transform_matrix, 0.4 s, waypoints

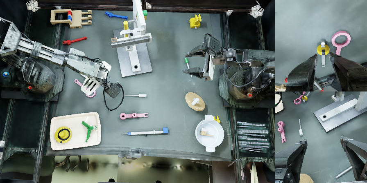R 41 -179 193, 11 86 -49, 98 -18 -11, 64. L -9 199 75, 12 15 -98, -84 55 -2, 22. Camera -303 -5 972, 27 2 -96, 4 -100 -1
right matrix: 0.186 0.977 0.107 0.041 0.470 -0.184 0.863 -0.179 0.863 -0.110 -0.493 0.193; gripper: 0.064
left matrix: -0.536 -0.835 0.120 -0.009 -0.822 0.549 0.148 0.199 -0.189 -0.020 -0.982 0.075; gripper: 0.022

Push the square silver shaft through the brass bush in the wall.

right matrix: 0.186 0.977 0.107 0.041 0.469 -0.184 0.864 -0.179 0.863 -0.110 -0.493 0.193
left matrix: -0.536 -0.836 0.119 -0.009 -0.820 0.549 0.163 0.202 -0.202 -0.010 -0.979 0.069; gripper: 0.021
